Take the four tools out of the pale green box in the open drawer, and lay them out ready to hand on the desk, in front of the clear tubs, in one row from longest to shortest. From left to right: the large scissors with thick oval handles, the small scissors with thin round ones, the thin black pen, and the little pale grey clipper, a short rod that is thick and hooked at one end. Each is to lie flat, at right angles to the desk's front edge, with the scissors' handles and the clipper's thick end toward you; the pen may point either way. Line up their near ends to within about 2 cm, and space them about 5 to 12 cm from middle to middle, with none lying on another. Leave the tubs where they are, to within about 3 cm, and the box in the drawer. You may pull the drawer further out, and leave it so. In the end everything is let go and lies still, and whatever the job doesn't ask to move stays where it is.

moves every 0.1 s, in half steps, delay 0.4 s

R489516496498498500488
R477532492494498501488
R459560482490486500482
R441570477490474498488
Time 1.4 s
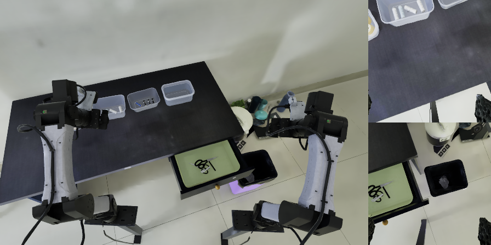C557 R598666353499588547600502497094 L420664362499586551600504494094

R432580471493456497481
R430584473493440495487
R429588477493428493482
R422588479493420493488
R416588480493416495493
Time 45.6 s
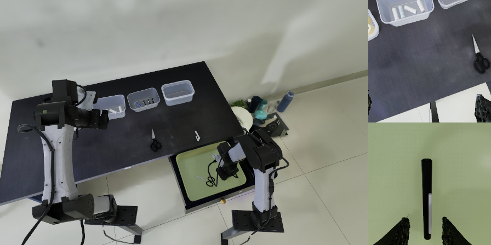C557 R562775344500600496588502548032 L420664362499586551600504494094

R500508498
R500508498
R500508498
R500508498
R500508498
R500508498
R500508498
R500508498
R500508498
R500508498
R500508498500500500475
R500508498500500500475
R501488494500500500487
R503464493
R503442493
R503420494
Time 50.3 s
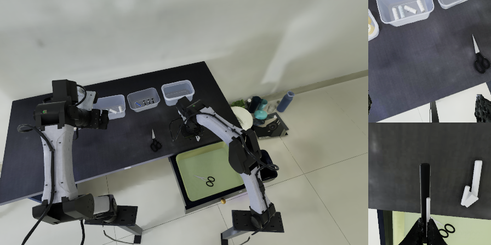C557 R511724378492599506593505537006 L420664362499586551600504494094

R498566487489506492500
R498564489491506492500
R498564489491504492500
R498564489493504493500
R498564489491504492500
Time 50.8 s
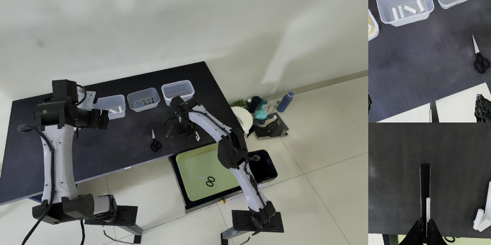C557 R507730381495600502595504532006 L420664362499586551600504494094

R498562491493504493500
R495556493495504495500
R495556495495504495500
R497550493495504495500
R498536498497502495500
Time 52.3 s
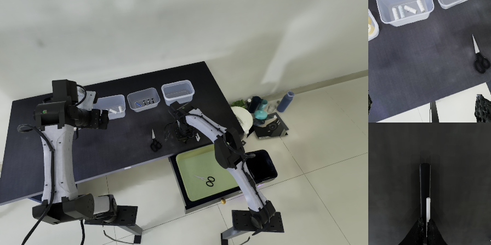C557 R507739380498600498595502530006 L420664362499586551600504494094

R500494500
R500494500500500502520
R500494500500500502520
R500494500500500502513
R500494500
R500494500
R500494500
R500484500
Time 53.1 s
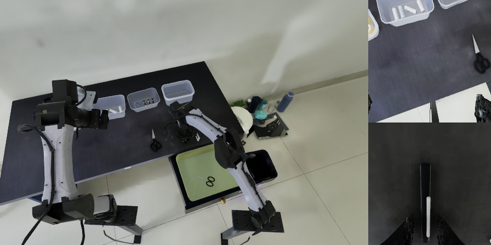C557 R507739380499600498595502530025 L420664362499586551600504494094

R500472502
R497452504504500503500
R495436505505500505500
R502432498506500503500
R508424491507500503500
R524426472510502502500
R537432454510502502500
R543450443510504502500
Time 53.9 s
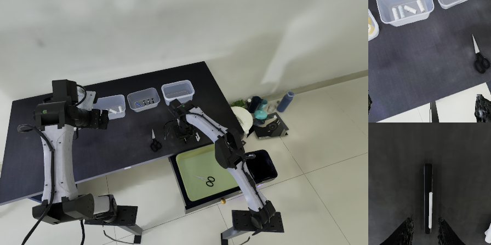C557 R507735380498600500595502530025 L420664362499586551600504494094

R533466451513508505500
R530482457513510505500
R530490459513514505500
R530494461511516504500
R530496459511518506500
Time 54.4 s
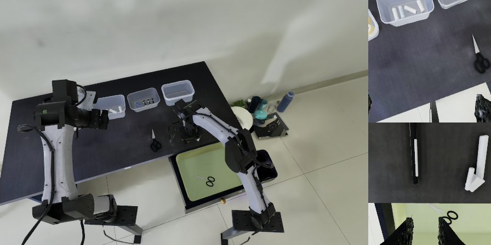C557 R514725371499600499595501530025 L420664362499586551600504494094

R530500461511520506500
R530504459509522506500
R528510460509524506500
R530516461507526505500
R529522463505528505500
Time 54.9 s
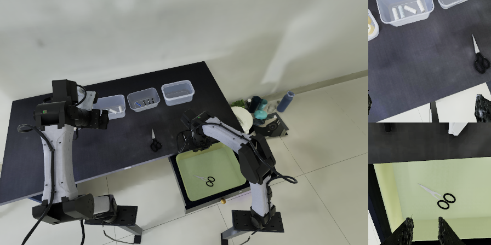C557 R522726360499600500597501524025 L420664362499586551600504494094

R527526466503528507500
R526532470503530507500
R526536472500532508500
R522542478500532510510
R520546481498532510510
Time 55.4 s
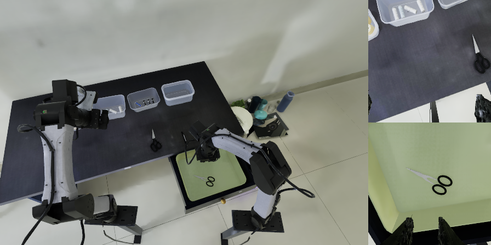C557 R532731347500600500600500509025 L420664362499586551600504494094

R518552491498534512515
R515556497496534511510
R511562504494534511515
R509570508492532511510
R510582512486530508515
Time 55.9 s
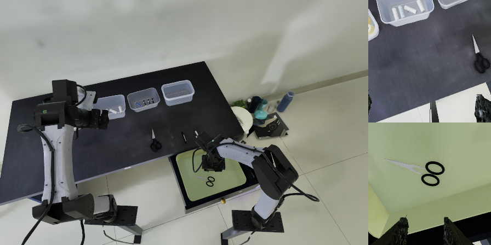C557 R539739339501600497600499495034 L420664362499586551600504494094

R510588512484526507510
R505582517482522507506
R500574520482518507500
R494562519485514505500
R486552522489512506500
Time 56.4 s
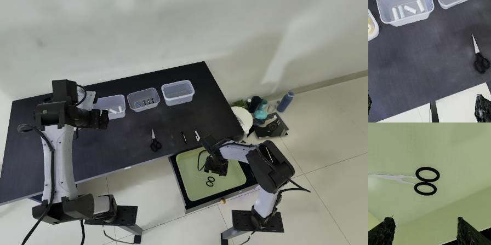C557 R543751340497600493597501475060 L420664362499586551600504494094

R485532514493508507500
R489520506493508507500
R493512503495506505500
R495510503495506503500
R495510503495506503500
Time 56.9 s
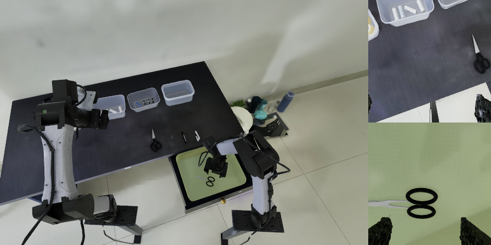C557 R545763342496599485595499468063 L420664362499586551600504494094

R496510501495506503500
R496510499495504503500
R498506500
hold
hold
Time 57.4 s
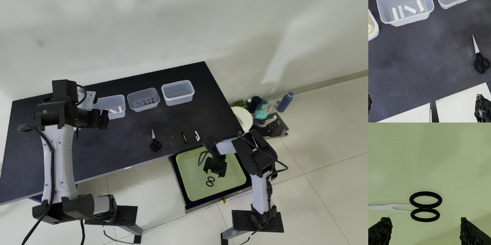C557 R544765343494598483594500466063 L420664362499586551600504494094

hold
hold
hold
R501518496
R499530494
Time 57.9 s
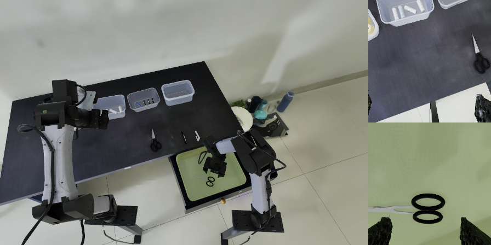C557 R543766343492598482594501465063 L420664362499586551600504494094

R499538494
R499532494
R497526493
R498522491
R500524488
R501524486
R503518484
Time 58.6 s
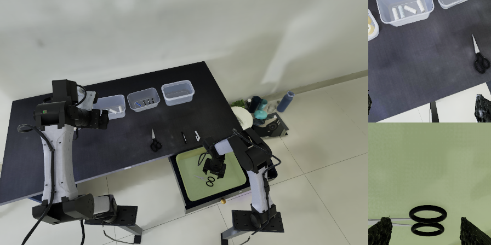C557 R543770343493598482593500464063 L420664362499586551600504494094

R503518482
R503518482
R506516481
R506512479
R506508479
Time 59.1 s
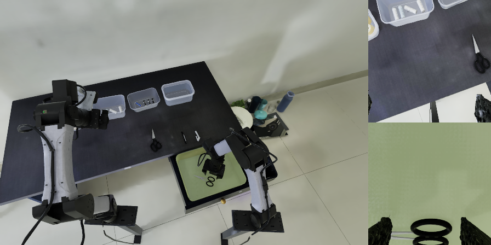C557 R543774344492598483593501464063 L420664362499586551600504494094

R506508479
R506508481
R506508481
R506508481
R506508481
R506508481
R506508481
R506508481
R506508481
R506508481
R506508481497498495468
R506508481497498495468
R505508483496498497482
R505506483497498495495
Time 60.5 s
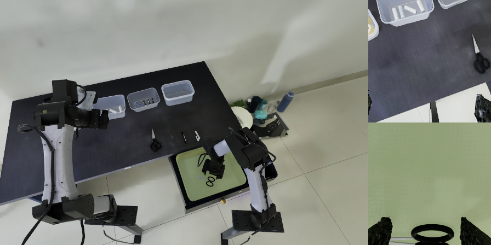C557 R543775344492598484593502464063 L420664362499586551600504494094

R505506483497498495495
R505508483497498495495
R505488483497498495505
R505468483
R505446483
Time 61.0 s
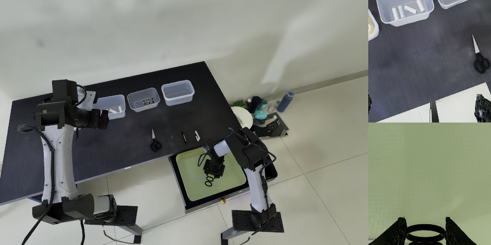C557 R543775344491598483593502463037 L420664362499586551600504494094

R506422487
R502426498
R499442504
R502462500
R502470500
R502472502
R499472506
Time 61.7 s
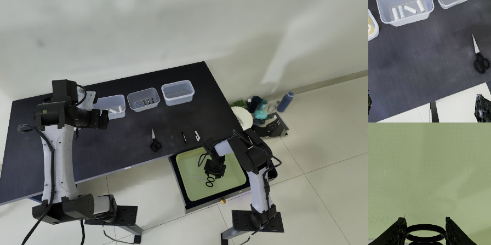C557 R543770342492598482593500464037 L420664362499586551600504494094

R499474508
R496480509
R497488507
R499496508
R499498508
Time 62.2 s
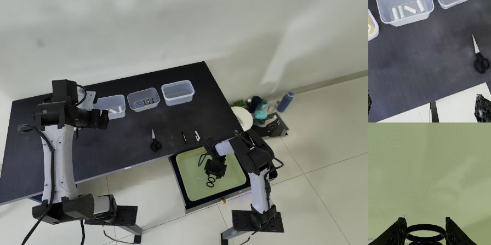C557 R544768341493598480593499464037 L420664362499586551600504494094

R498500510
R499500508
R499500504
hold
hold
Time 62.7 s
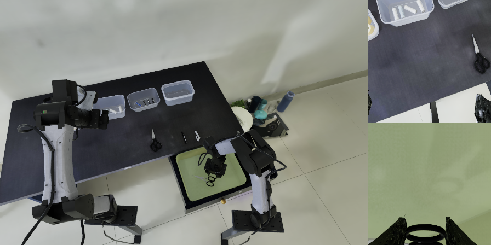C557 R543766341493598481593499464037 L420664362499586551600504494094

hold
R493480495503502505500
R488460488505504507500
R473414479506518511500
R466384465504532513500
R451364470498544512500
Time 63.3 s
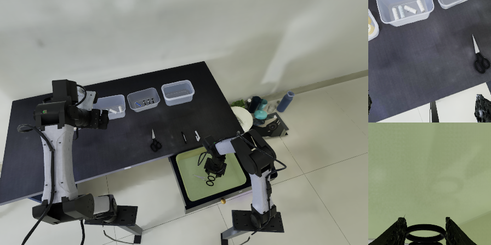C557 R543765342493598481593499464037 L420664362499586551600504494094

R441360479492552511500
R423374508484554507500
R410386536485554505500
R399420561482556501500
R399466573476556496500
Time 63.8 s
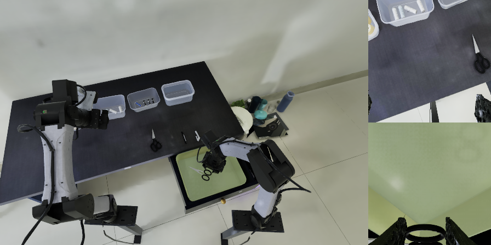C557 R537747343485599494589511456037 L420664362499586551600504494094

R404524580469558490500
R409552583469560490500
R423566575471562491500
R437572566475564491500
R458574541476556489500
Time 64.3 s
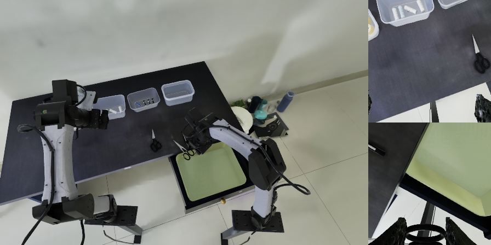C557 R515720357477597503571519432037 L420664362499586551600504494094

R473574525476550489500
R491574506478538490500
R503574494481528490500
R508568489485518493500
R506568491489510494500
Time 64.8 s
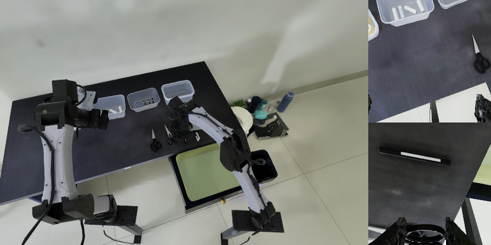C557 R497726377478598501541510409037 L420664362499586551600504494094

R503562494491506496500
R498550500494504499500
R496546501
R498546500494502499500
R498544498494502499500
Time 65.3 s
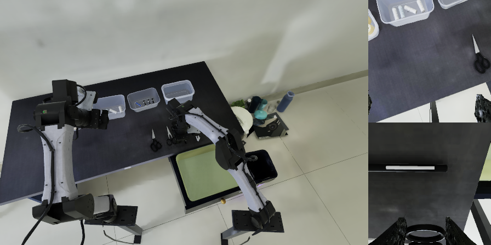C557 R496732377481598498529503404037 L420664362499586551600504494094

R498544498494502499500
R500542498494502497500
R498534498
R500522498
R500508498
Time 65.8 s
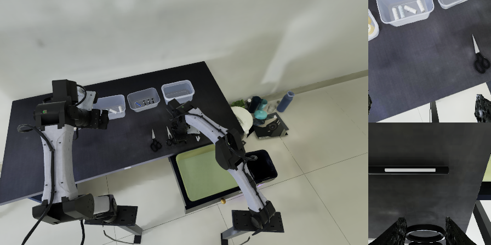C557 R496733377481598498528503404037 L420664362499586551600504494094

hold
hold
hold
R500498498500500500524
R500498498500500500524
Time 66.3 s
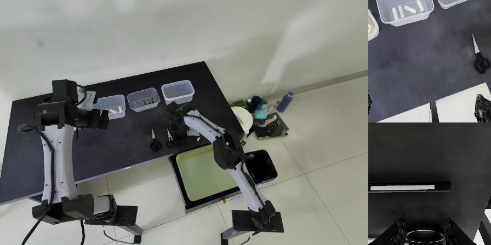C557 R496738377483598496527501404037 L420664362499586551600504494094

R500498498500500500515
hold
R500496500
R500496500
R500484502
R500474502
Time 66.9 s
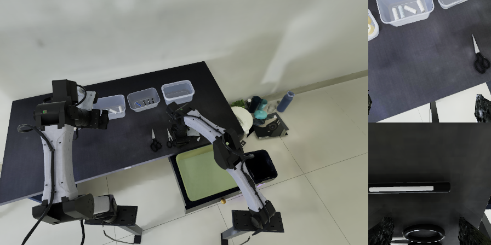C557 R496738377483598496527501404060 L420664362499586551600504494094

R499454504502500502500
R501434506
R511428504502500498500
R524432502501500494500
R574454494499498486500
R615464493500496480500
R660464491502492476509
R683438514513488482509
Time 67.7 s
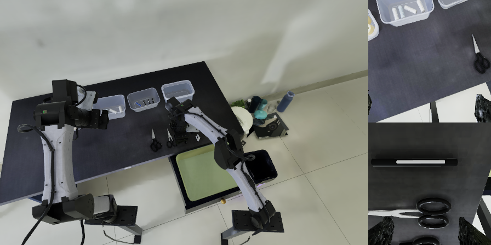C557 R495731379480598499527505404060 L420664362499586551600504494094

R689426525523484488513
R684430526525478488508
R673444522524472482512
R663456518522466478509
R635464517520464479513
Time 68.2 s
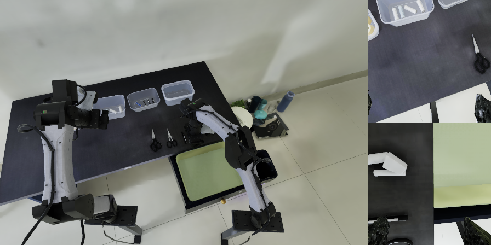C557 R519729373493599491527493404070 L420664362499586551600504494094

R613464515520464481509
R570464519519472487505
R539466518516480493500
R521468518513486494500
R518472513511490496500
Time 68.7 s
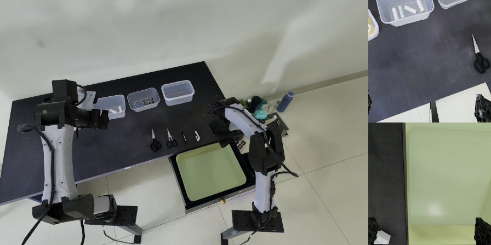C557 R550724373503600497536496407090 L420664362499586551600504494094

R518472512511492496500
R516472511511494496500
R515474509509496496500
R513480506507498497500
R507492503
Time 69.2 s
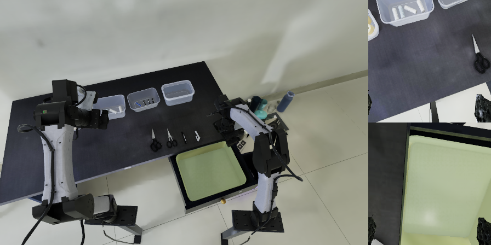C557 R555723374505600500544498410092 L420664362499586551600504494094

R504498503
hold
hold
hold
hold
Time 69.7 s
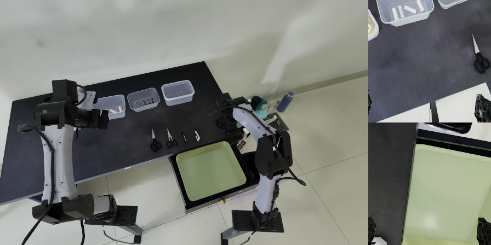C557 R557719375507600504546501411092 L420664362499586551600504494094

hold
hold
hold
hold
hold
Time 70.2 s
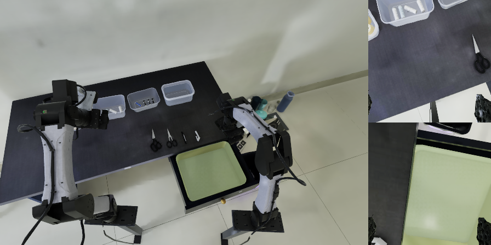C557 R557719376507600505546501411092 L420664362499586551600504494094

hold
hold
hold
hold
hold
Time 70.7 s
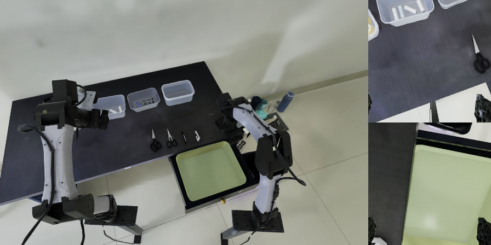C557 R557719376507600505546501411092 L420664362499586551600504494094

done
